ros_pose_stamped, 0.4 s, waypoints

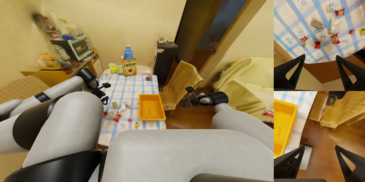R 429 -331 147, 48 13 -87, 25 -97 0, 89. L 408 320 199, 6 -5 -100, -57 -82 1, 89. Base. Camera 66 61 661, 69 0 -72, 0 -100 0
right_pose: {position: {x: 0.4292, y: -0.3308, z: 0.1470}, orientation: {x: -0.958, y: -0.123, z: -0.257, w: 0.034}}
right_gripper: {position: 0.0892}
left_pose: {position: {x: 0.4083, y: 0.3204, z: 0.1989}, orientation: {x: 0.954, y: -0.297, z: 0.037, w: 0.017}}
left_gripper: {position: 0.0892}
base: {forward: 0.0000, left: 0.0000, turn_left: 0.000}

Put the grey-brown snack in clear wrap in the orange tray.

right_pose: {position: {x: 0.4291, y: -0.3309, z: 0.1470}, orientation: {x: -0.958, y: -0.123, z: -0.258, w: 0.035}}
left_pose: {position: {x: 0.4083, y: 0.3204, z: 0.1989}, orientation: {x: 0.954, y: -0.297, z: 0.036, w: 0.018}}
base: {forward: 0.0186, left: -0.0043, turn_left: 0.000}
